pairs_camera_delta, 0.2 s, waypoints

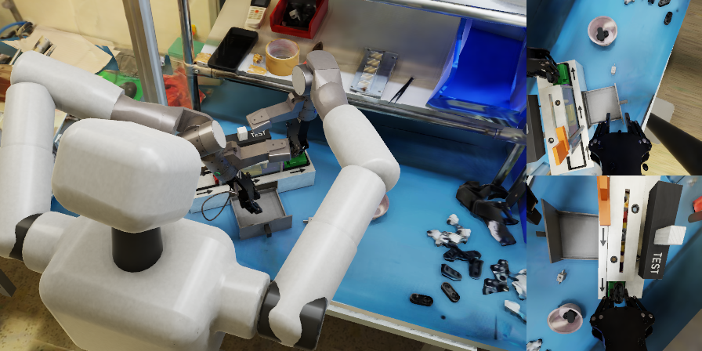R 78 -68 1335, -13 58 80, -33 -79 52, 22. L -16 63 1202, 42 53 74, 10 78 -62, 34. Camera 1108, 0 -63 -78

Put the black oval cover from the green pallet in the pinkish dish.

R: position x=+5 y=-7 z=-12 rotation rx=+0.0 ry=+0.1 rz=+0.0 grip=-9 | L: position x=+0 y=+0 z=+0 grip=-2
